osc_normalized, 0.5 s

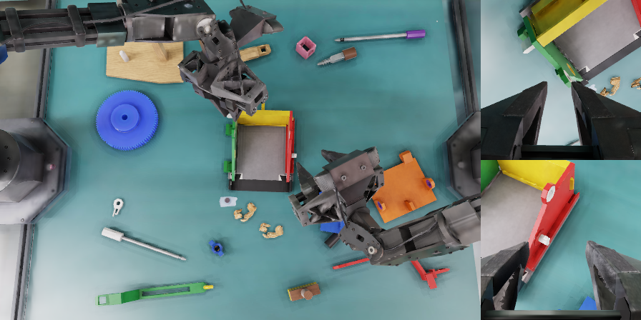R 3 -101 77, 73 38 -56, 45 -89 -2, 44. L 87 42 101, -32 -13 -94, -54 -78 29, 17. Camera -156 -7 792, 22 4 -97, 0 -100 -5

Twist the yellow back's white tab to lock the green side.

[0.014, -0.098, -0.032, 0.000, 0.000, 0.000, -0.21, 0.041, 0.023, -0.001, -0.219, -0.189, -0.354, 0.57]
